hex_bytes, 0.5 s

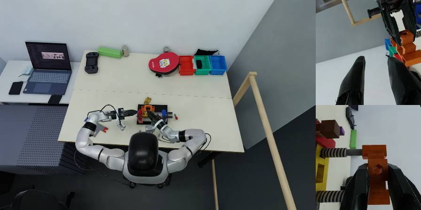R -38 962 468, -69 -1 73, 1 -100 0, 20. L -106 897 436, 98 10 20, -15 96 25, 25. Camera 1126, 2 88 48, 100 -2 0

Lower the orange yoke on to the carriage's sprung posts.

7FE7617FE800800800FFF800800800800800800B18
